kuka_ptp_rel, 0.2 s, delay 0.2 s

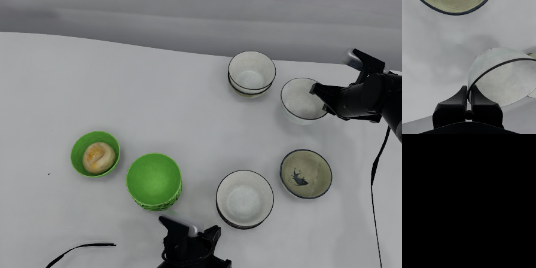R joints -1 132 -100 6 38 18, 540 -252 124, 39 8 -92, 27 94 19, 4. L joints -63 132 -38 -27 -53 -29, 254 -30 51, 66 -49 -57, 28 86 -42, 0. Camera 163 -7 751, 40 4 -91, 11 -99 0

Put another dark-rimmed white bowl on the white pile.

R: PTP_REL {A1 1.34, A2 -4.34, A3 5.72, A4 1.37, A5 -1.41, A6 -2.32}
R: GRIP(0.0)
